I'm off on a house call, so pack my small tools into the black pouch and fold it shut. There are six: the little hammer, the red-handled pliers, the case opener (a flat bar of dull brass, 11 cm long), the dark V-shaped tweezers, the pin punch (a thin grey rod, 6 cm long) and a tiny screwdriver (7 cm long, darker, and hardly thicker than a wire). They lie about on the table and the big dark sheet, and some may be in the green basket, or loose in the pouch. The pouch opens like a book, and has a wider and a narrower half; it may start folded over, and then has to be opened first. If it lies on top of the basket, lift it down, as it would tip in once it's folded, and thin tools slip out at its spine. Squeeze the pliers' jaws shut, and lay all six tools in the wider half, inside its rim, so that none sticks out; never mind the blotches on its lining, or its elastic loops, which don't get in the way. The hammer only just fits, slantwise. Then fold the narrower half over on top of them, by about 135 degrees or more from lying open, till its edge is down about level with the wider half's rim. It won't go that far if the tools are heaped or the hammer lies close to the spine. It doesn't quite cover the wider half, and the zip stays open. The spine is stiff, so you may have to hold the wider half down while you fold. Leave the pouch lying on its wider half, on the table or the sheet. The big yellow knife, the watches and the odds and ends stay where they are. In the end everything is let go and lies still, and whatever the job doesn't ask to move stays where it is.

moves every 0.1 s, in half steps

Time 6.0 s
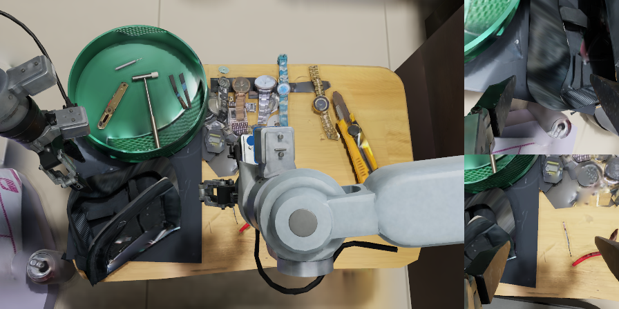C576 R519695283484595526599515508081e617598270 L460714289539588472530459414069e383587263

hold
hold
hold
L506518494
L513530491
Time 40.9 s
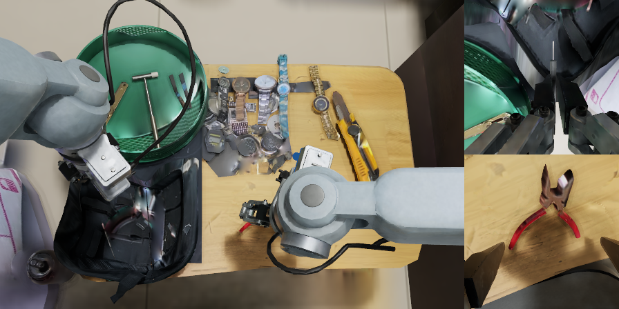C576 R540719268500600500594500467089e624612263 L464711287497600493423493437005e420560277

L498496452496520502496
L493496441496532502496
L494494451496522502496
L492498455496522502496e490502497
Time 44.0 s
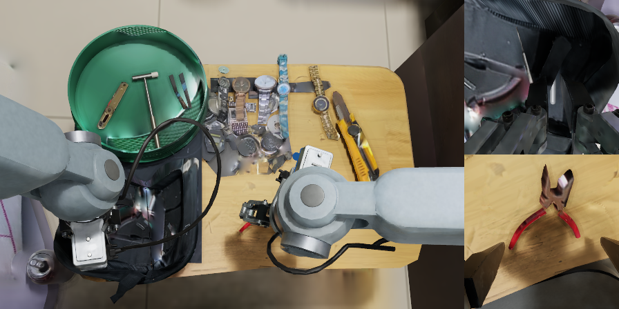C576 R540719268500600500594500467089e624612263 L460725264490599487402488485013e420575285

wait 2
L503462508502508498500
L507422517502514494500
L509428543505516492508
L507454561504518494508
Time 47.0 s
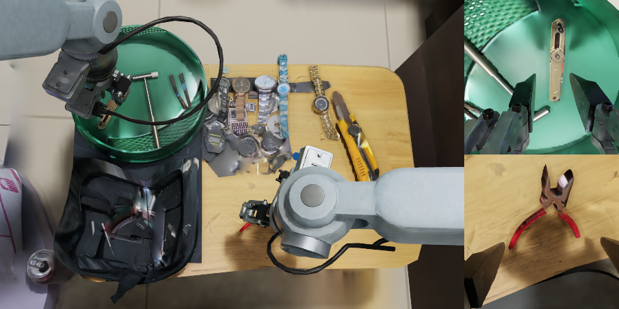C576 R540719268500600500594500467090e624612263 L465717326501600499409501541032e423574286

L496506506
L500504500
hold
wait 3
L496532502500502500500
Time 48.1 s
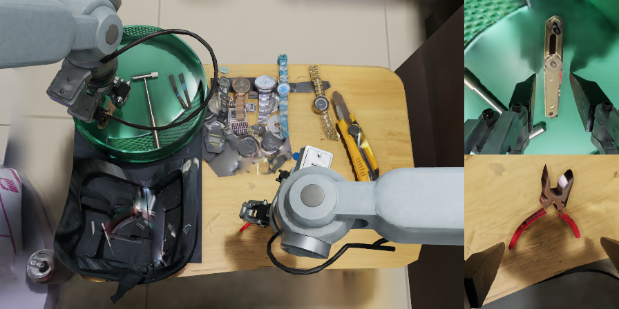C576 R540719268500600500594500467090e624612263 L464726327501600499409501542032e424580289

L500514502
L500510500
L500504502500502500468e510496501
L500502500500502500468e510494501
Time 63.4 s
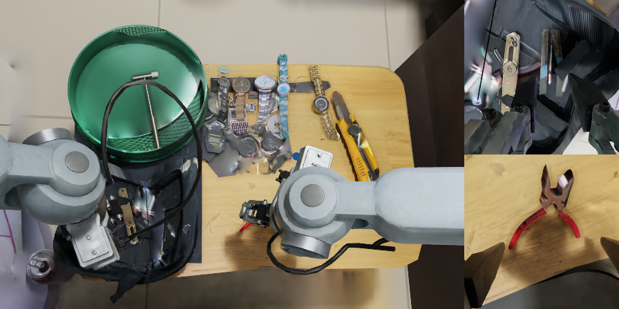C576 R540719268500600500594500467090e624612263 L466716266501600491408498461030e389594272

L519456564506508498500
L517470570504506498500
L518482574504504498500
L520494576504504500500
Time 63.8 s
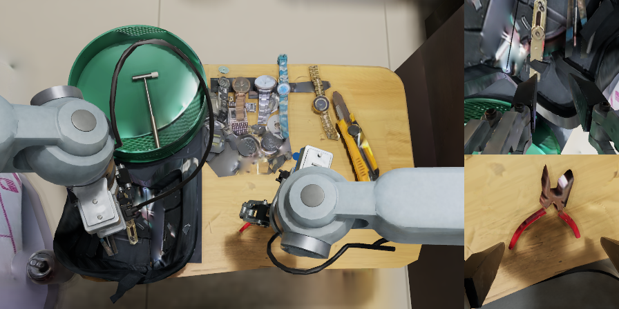C576 R540719268500600500594500467090e624612263 L470711279502600494406500466030e392590274

L520498578504504500500
L512500547
L510502547502502500500
L515502557502506500500
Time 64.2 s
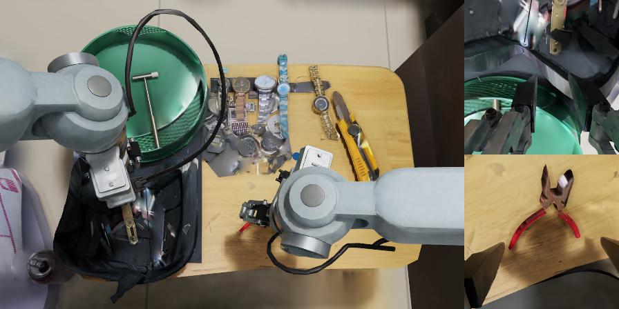C576 R540719268500600500594500467090e624612263 L473711290502600495405500469030e397589277

L520500576504504500500
L512500547
L510500547502502500500
L515502557502504500500
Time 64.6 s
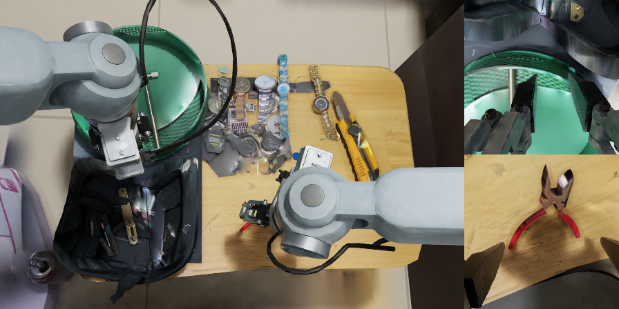C576 R540719268500600500594500467090e624612263 L476711301502600497404501472030e401589281

L520500574504504500500
L510500547
L510500547502502500500
L515502557502504502500
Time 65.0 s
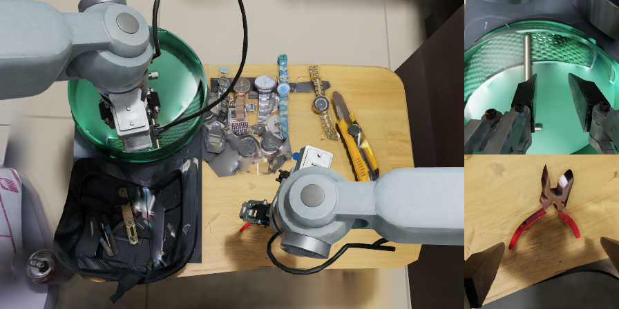C576 R540719268500600500594500467090e624612263 L479711312501600498403501475030e407590284

L517502566502504500500
L512502549
L507512537502500500500
L508518527502502500500
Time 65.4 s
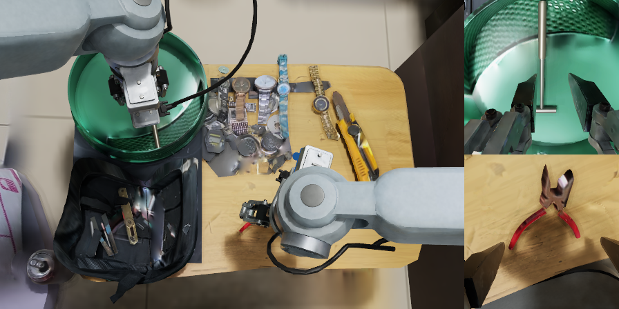C576 R540719268500600500594500467090e624612263 L481712320501600499403501477030e411592287

L506520521
L503518518500502500500
L503514516
L501512514
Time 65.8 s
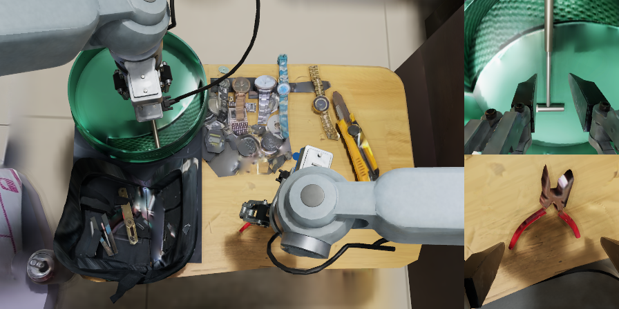C576 R540719268500600500594500467090e624612263 L483715324502600500402501479030e414594289

L501510512502502500500
L501510510
L501510508
L501510510
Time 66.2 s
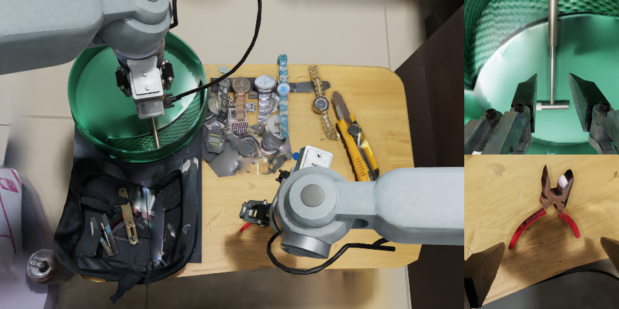C576 R540719268500600500594500467090e624612263 L483717326502600500402502480030e415595290

L500508506
L500504502
hold
hold
L496532500500500502495
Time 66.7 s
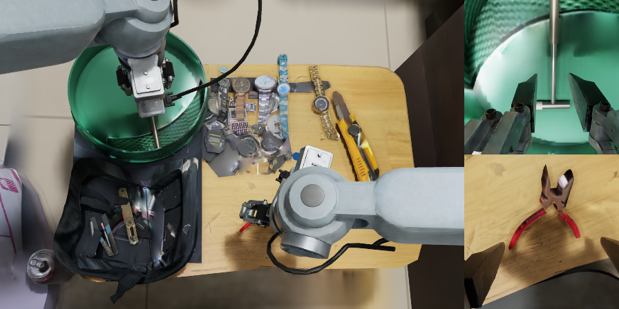C576 R540719268500600500594500467090e624612263 L483718327501600501402502480029e416596290

L494562500500500502495
L494552496
L496528498
L500518504
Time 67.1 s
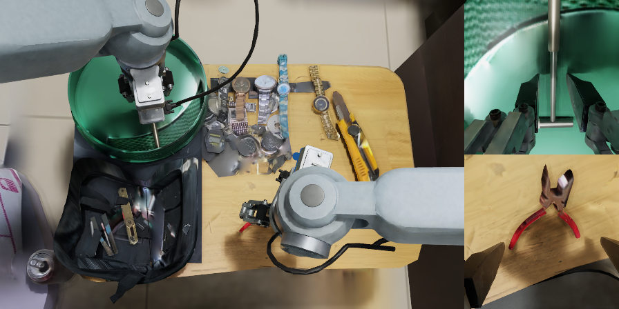C576 R540719268500600500594500467090e624612263 L483726327501600500402501480025e418600291

L500516500
L498512500
L500504502500500500475
L500502502500500500475
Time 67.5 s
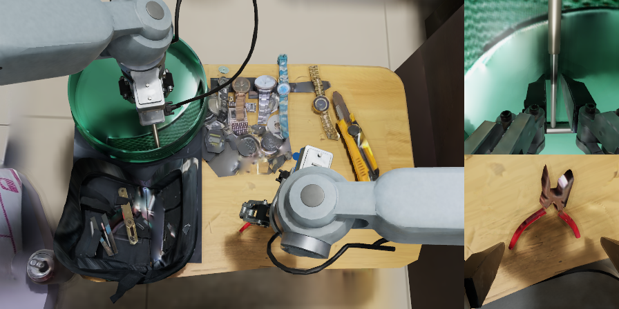C576 R540719268500600500594500467090e624612263 L483728327501600500402501480010e418602292

L500500500500500500486
L500500500500500500495
L500500500500500500495
L500500500500500500495
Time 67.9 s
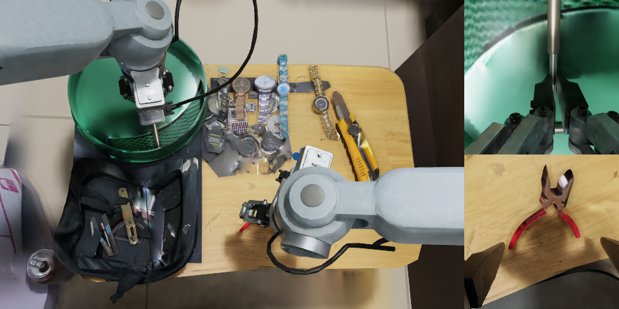C576 R540719268500600500594500467090e624612263 L483728327501600500402501480006e418601291

L498468504
L497436508
L501410508
L502404500
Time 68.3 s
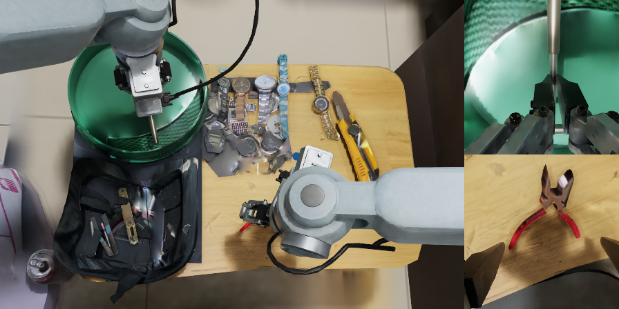C576 R540719268500600500594500467090e624612263 L482716327500600500402500479006e415595290

L496438470502498500495
L490470445502494502495
L486488423500494504495
L486490425500494506495
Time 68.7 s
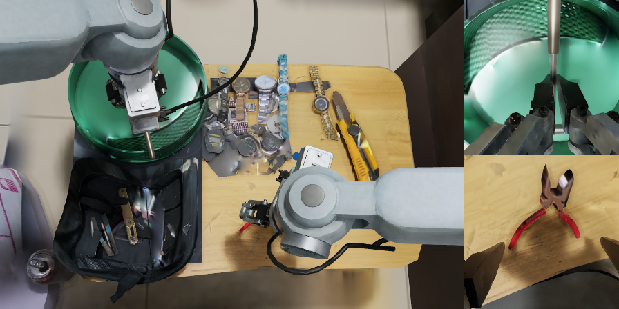C576 R540719268500600500594500467090e624612263 L480710316498600501403499474006e410590286

L486494425500494506495
L484498424500494504495
L488498449
L490498449500496502495
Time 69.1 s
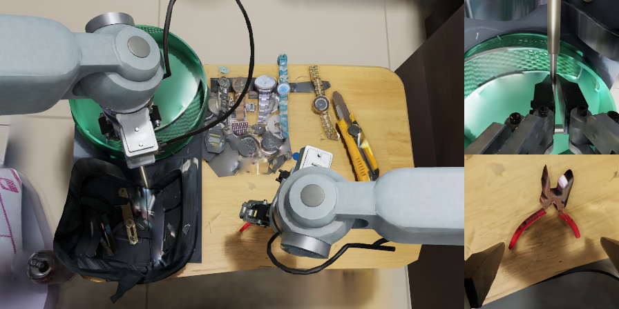C576 R540719268500600500594500467090e624612263 L477710304496600501405496470006e407588284

L487498441502492504495
L484500424500494506495
L490498449
L490498449500498502495
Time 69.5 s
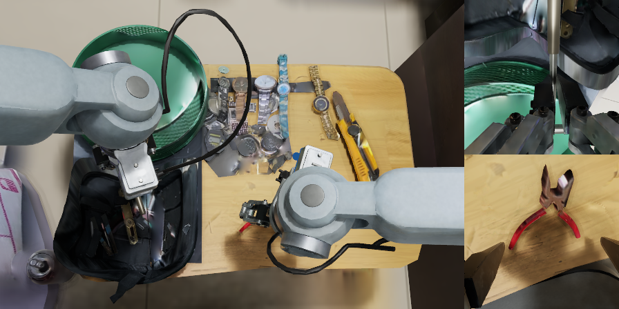C576 R540719268500600500594500467090e624612263 L475710292493600501406493466006e405587283

L485498441500492504495
L482500424500494504495
L490498451
L490510453500498504495
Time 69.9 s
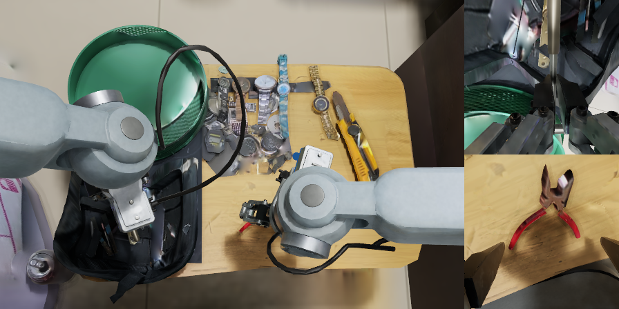C576 R540719268500600500594500467090e624612263 L472710282490600501408491463006e404587282

L486522449500492504495
L485526439498496504495
L489532463
L495538484
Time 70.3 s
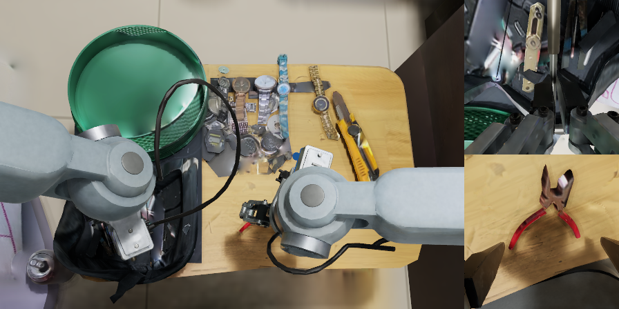C576 R540719268500600500594500467090e624612263 L470716273488599501409490460006e405591283

L495538492
L494530496
L496522498
L496518500
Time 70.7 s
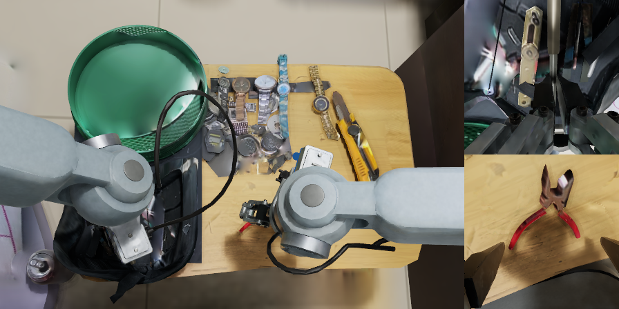C576 R540719268500600500594500467090e624612263 L469722272488599501409489460006e406595285

L498514500
L498514500
L498514502
L498514500
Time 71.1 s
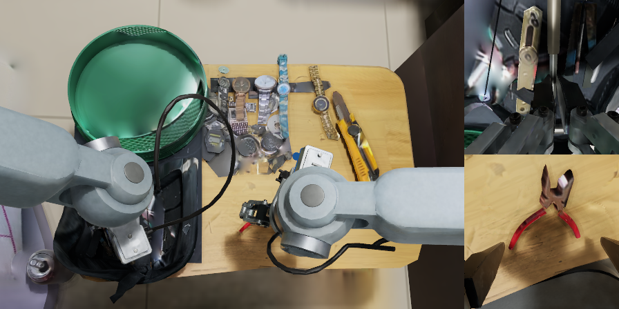C576 R540719268500600500594500467090e624612263 L468725272488599501409489460006e406596286

L498512500
L498508502
hold
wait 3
L500500502500498500514
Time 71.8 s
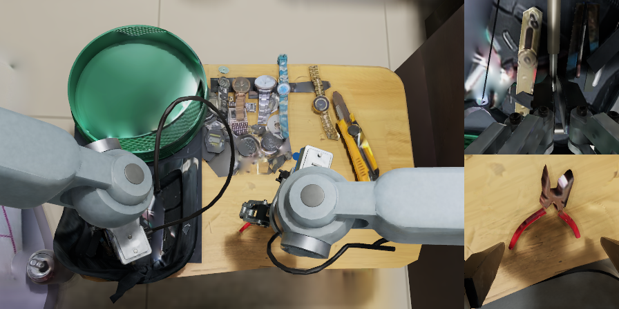C576 R540719268500600500594500467090e624612263 L468726272488599500409489460007e407597286

L500500502500498500512
L500500500500500500509
hold
hold
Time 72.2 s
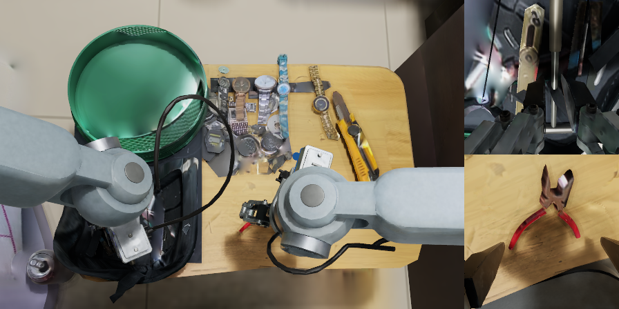C576 R540719268500600500594500467090e624612263 L468726273488599501409489459016e407597286

hold
hold
R498524502500504500500 L496470500
R496550504500506500500 L494440502
R498558500498506500500 L499428510
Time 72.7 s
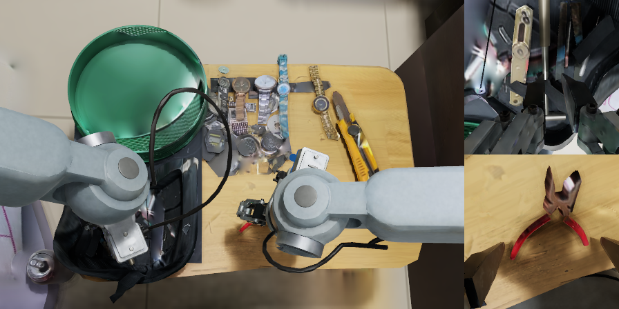C576 R539725269499600501593501464090e623614265 L467719272487599499410488459016e403593283

R500538498 L473456514502510494515
R502522498 L446482518501516492515
R500514500 L429494514498516494510
R500510498e491496511 L453494512500510496500
